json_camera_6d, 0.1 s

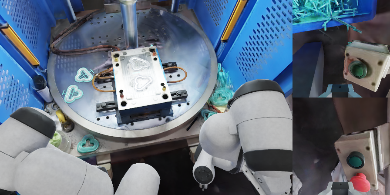R 307 351 964, 31 19 93, 11 -98 17, 0. L -222 444 928, 31 19 93, -23 -94 27, 0. Camera 919, 0 -48 -88
{"right": {"position": [0.307, 0.351, 0.964], "rotation": [-0.944, -0.046, 0.327, 0.106, -0.980, 0.167], "gripper": 0.000}, "left": {"position": [-0.222, 0.444, 0.928], "rotation": [-0.922, 0.294, 0.250, -0.226, -0.936, 0.269], "gripper": 0.000}}

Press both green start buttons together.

{"right": {"position": [0.306, 0.350, 0.975], "rotation": [-0.944, -0.044, 0.328, 0.104, -0.980, 0.168], "gripper": 0.000}, "left": {"position": [-0.222, 0.444, 0.940], "rotation": [-0.922, 0.294, 0.252, -0.225, -0.936, 0.270], "gripper": 0.000}}
